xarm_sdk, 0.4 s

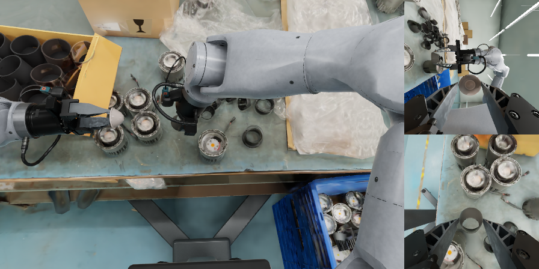R 400 44 101, 0 32 -95, 100 1 0, 44. L 351 188 234, 0 -100 0, 0 0 100, 44. Camera 101 -1 777, 36 -1 -93, -4 -100 0
right.set_servo_cartesian([399.5, 44.2, 101.4, 180.0, -18.4, 90.4])
right.set_gripper_position(450)
left.set_servo_cartesian([351.3, 188.1, 234.1, 90.1, 0.0, 0.1])
left.set_gripper_position(451)

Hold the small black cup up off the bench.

right.set_servo_cartesian([385.5, 63.5, 144.9, 179.8, -36.6, 90.0])
right.set_gripper_position(426)
left.set_servo_cartesian([351.2, 188.2, 233.9, 90.1, -0.1, 0.1])
left.set_gripper_position(0)
